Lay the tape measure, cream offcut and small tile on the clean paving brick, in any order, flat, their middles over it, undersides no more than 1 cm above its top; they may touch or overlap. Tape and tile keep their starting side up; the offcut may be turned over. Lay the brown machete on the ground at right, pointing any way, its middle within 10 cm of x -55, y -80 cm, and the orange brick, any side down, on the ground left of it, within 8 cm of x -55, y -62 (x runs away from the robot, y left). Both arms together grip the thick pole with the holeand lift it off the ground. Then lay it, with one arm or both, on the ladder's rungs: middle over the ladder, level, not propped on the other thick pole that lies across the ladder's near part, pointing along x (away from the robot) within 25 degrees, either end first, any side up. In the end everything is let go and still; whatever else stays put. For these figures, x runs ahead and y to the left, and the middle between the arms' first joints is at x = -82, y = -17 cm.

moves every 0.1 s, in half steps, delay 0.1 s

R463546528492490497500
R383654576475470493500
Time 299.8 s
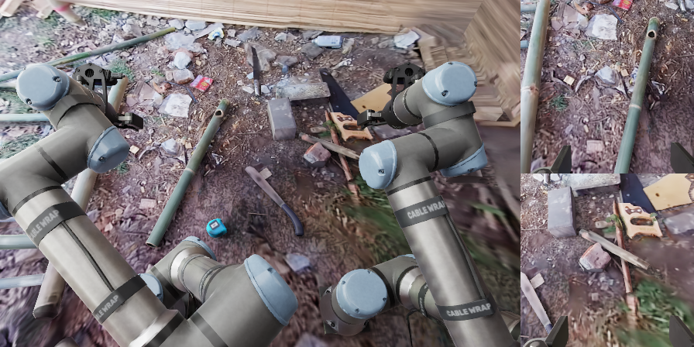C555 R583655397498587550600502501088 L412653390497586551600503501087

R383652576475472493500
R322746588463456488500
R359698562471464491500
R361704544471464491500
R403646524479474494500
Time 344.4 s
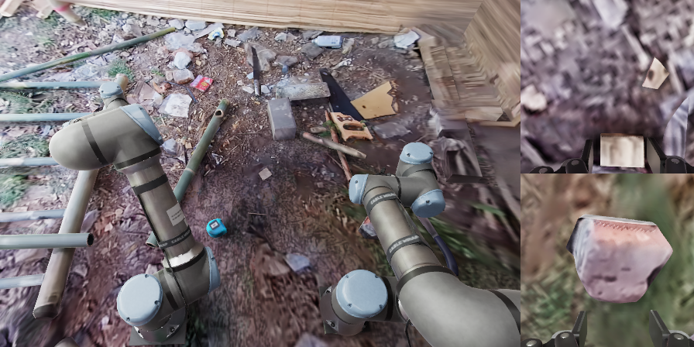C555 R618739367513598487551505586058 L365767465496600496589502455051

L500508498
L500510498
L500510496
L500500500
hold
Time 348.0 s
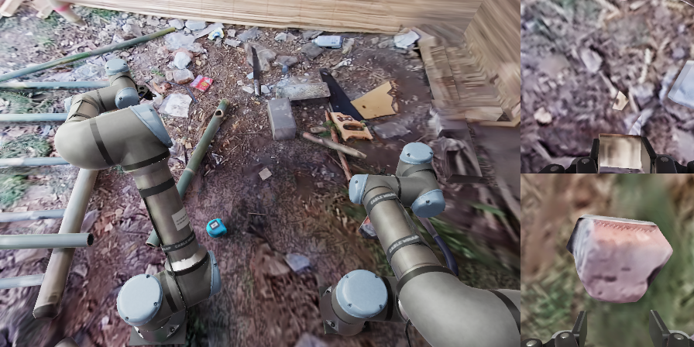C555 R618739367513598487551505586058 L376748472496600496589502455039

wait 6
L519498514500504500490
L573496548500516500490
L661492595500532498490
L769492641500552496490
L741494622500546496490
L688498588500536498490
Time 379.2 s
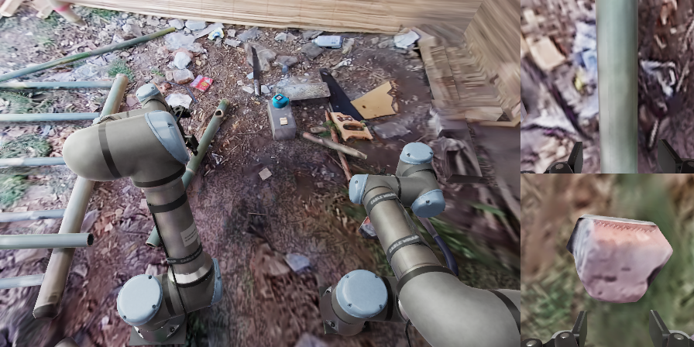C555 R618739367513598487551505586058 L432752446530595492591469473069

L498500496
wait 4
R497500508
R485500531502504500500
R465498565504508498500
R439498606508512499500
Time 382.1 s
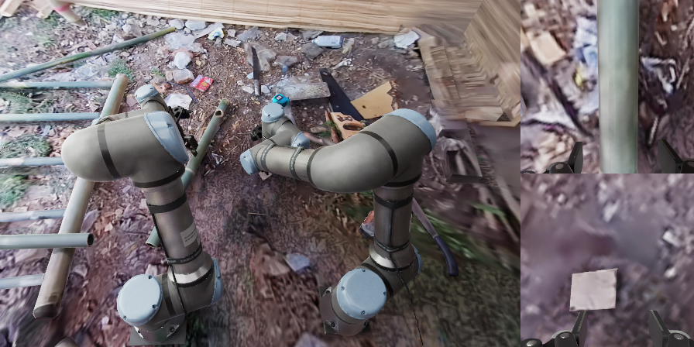C555 R515760433504600498582498557058 L431752445530595492591469473069

R468512501
R484506500
R492502501
R496500500
R498500500
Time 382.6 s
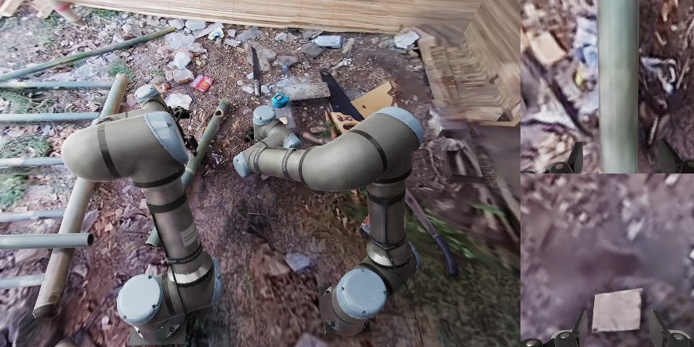C555 R509762433503600499583498556058 L431752445530595492591469473069

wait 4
R504502500502504500500
R504502500504506500500
R504504500506508501500
R506506499506508501500
R504506498506506501500
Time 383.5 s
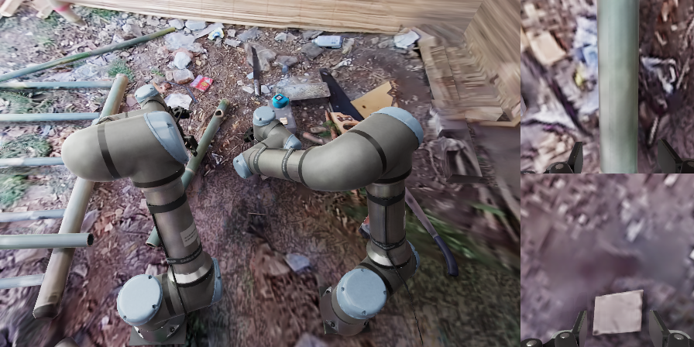C555 R509763433503600500584498554058 L431752445530595492591469473069

R502506498
R502506498
R502506498
R502506500
R502506500
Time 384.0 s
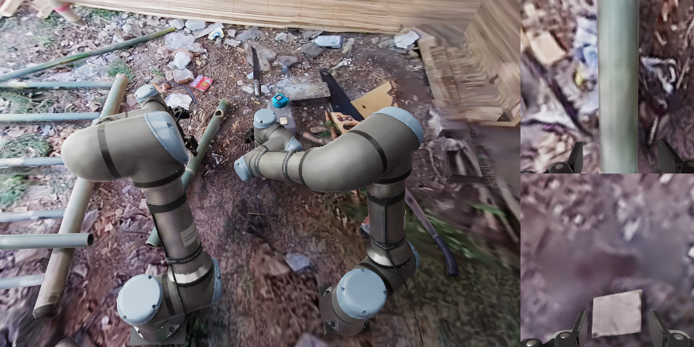C555 R509764433503600502585497552058 L431752445530595492591469473069

R502508500
R502508498
R502510498
R502510498
R502510498
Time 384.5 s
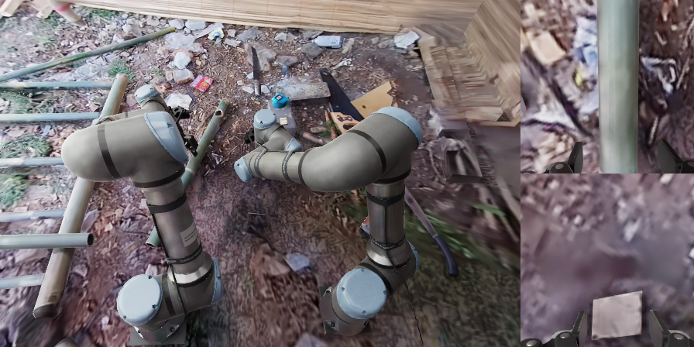C555 R509764433502600502585497552058 L431752445530595492591469473069

R502510498
R502510498
R502510498
R502510498
R502508498
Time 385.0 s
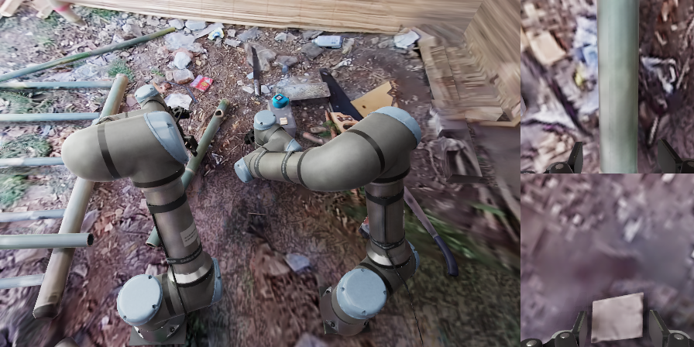C555 R509766433502600502585497552058 L431752445530595492591469473069

R502508498
R502510498
R502510498
R502510498
R502510498
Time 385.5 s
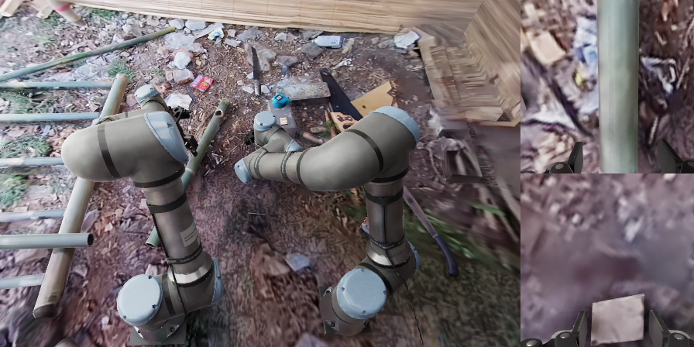C555 R509766433502600502585497552058 L431752445530595492591469473069

R502508498
R502510498
R502510498
R502510498
R500500500
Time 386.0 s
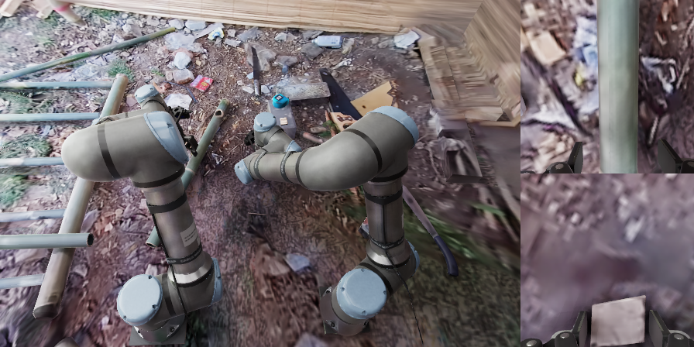C555 R509767434502600502585497552058 L431752445530595492591469473069

hold
R500498500
R500496498
R500494500
R500494500
R500494502500500500460
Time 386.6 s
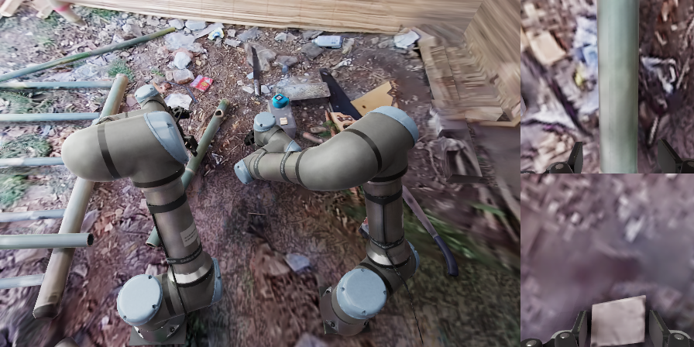C555 R509767433503600502585497552058 L431752445530595492591469473069

R500496502502500500460
R500498502502500500460
hold
R500500500500500500460
R500500498500500500460
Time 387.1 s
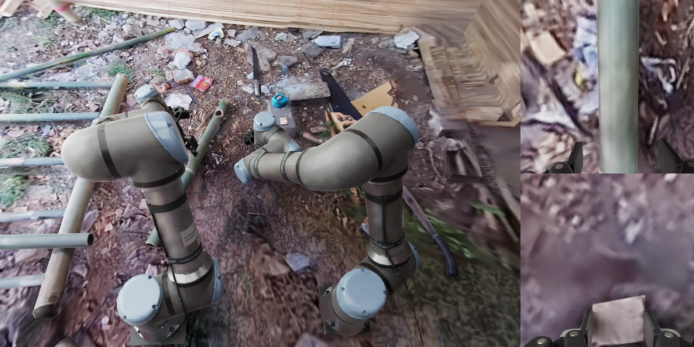C555 R509767434503600502585497552047 L431752445530595492591469473069

R500500498500500500460
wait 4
R502484502
R502460502
R500428522
R498400542
R495382564
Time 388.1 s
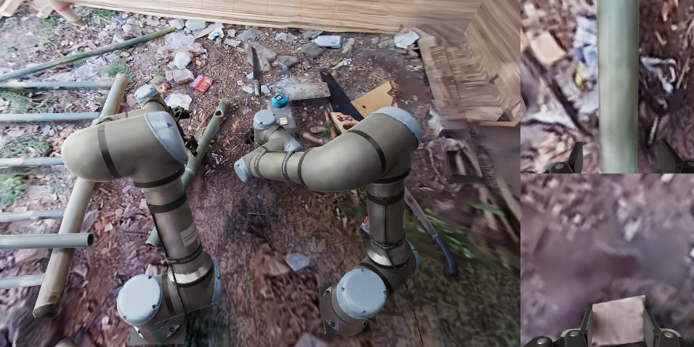C555 R509763434503600502585497552047 L431752445530595492591469473069

R496372578
R495368586
R495366590
R496364592
R496364594
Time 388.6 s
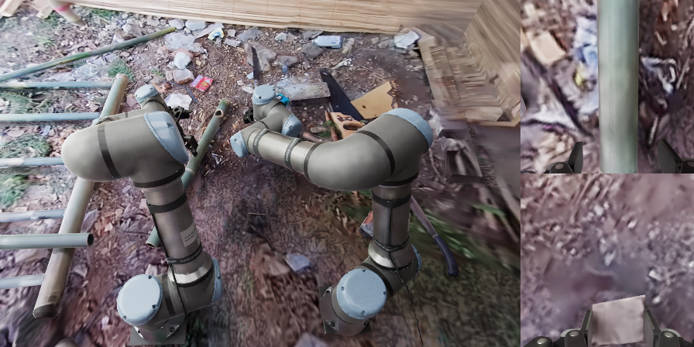C555 R508745445503600502585497552047 L431752445530595492591469473069

R497380584
R498396574
R499428552
R500456534
R500478520
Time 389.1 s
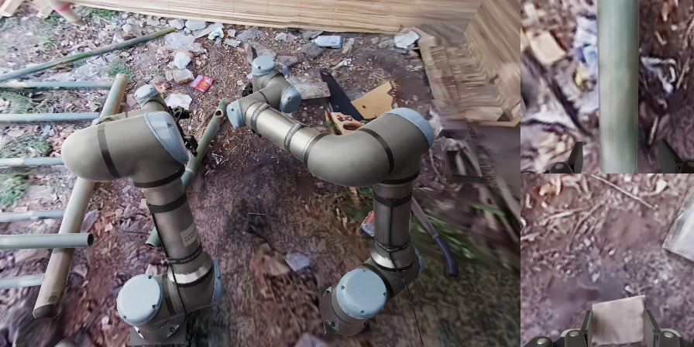C555 R508728456503600502585497552047 L431752445530595492591469473069

R501492510
R500500500
R500500500
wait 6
R503502514500504500490
R511510549500516502490
R524524599500532502490
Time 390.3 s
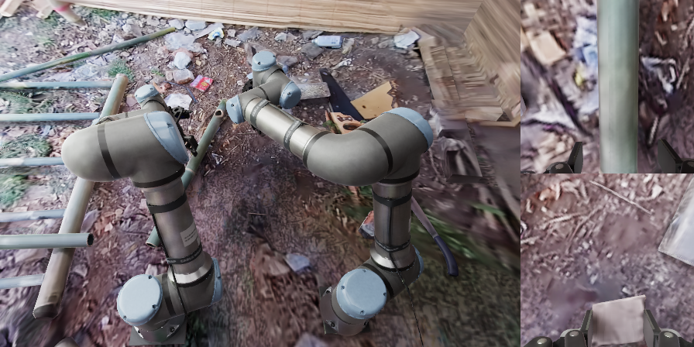C555 R508726458503600502585497552047 L431752445530595492591469473069

R544544651498550504490
R568564694498564504490
R592580715498574504490
R608592712498576504490
R611592689498570504490
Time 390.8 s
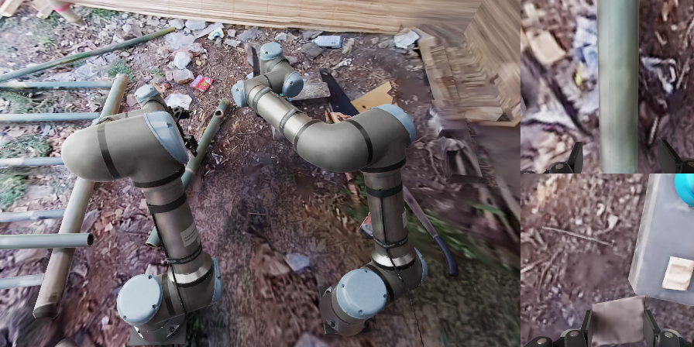C555 R514733480501600501596498528047 L431752445530595492591469473069

R595578645498554504490
R568556596498536502490
R543536555498522502490
R523520529498512500490
R513512513498506500490
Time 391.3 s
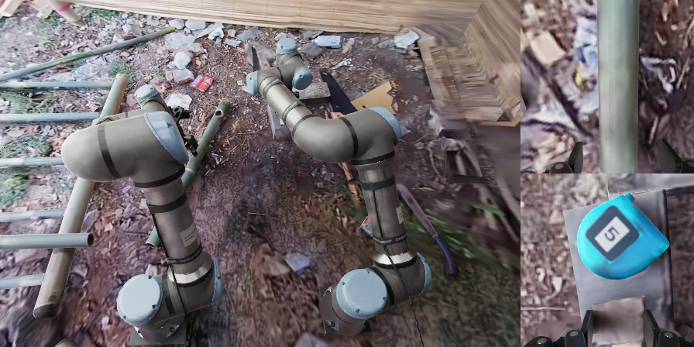C555 R527743500500600500600500503047 L431752445530595492591469473069

R507508507
R504506504
R502504502
hold
hold
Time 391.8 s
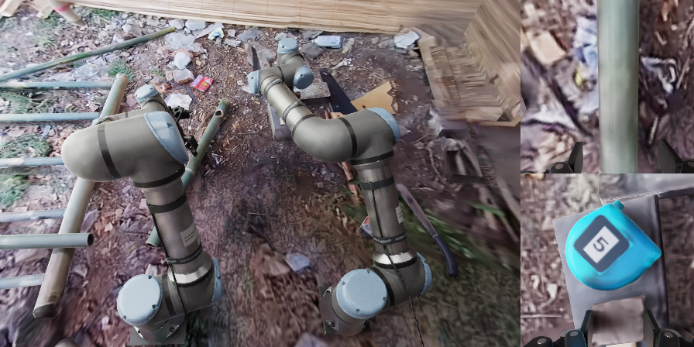C555 R528744502500600500600500501047 L431752445530595492591469473069

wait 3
R500500498
R500502498
hold
R500504498
R500504500
R500504500
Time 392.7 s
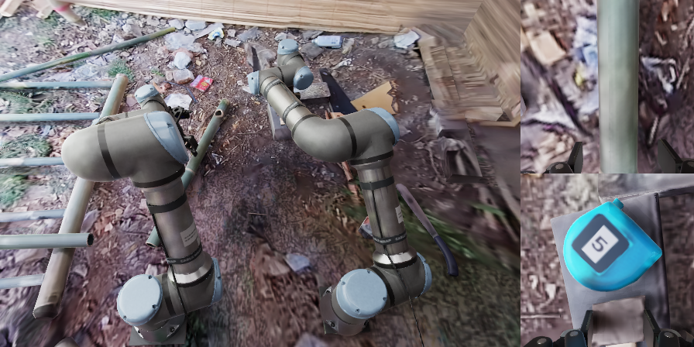C555 R528745502500600499600500501047 L431752445530595492591469473069

R500504500
R500506500
R500506500
R500506500
R500508500
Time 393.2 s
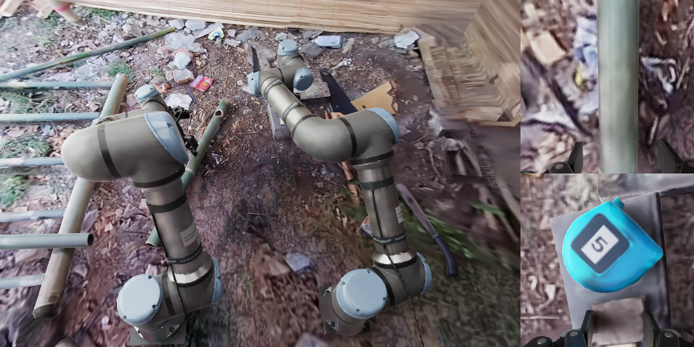C555 R528745502500600500600500501047 L431752445530595492591469473069

R500508500
R500508500
R500510498
R500508498
R500508498
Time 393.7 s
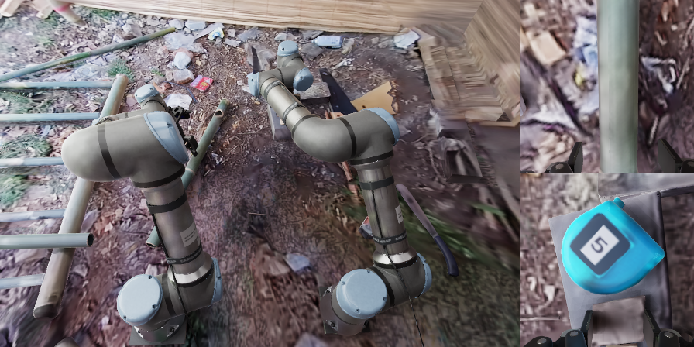C555 R528746502500600500600500501047 L431752445530595492591469473069

R500508500
R500506500
R500506500
R500506500
R500500500
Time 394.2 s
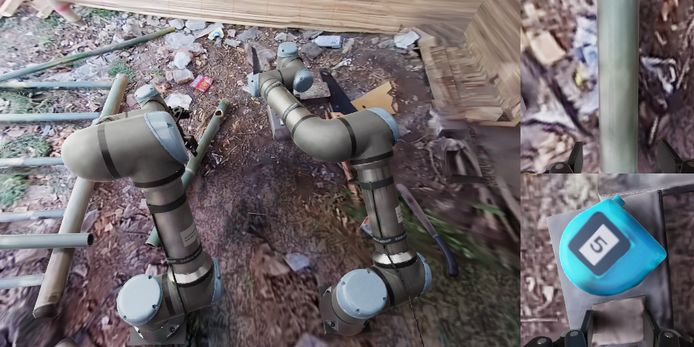C555 R528747502500600500600500501047 L431752445530595492591469473069

hold
R500498498
R500496498
R500496496
R500494496
R500492496
R500490496
R498488500
R498490500
R498490502
R498490502
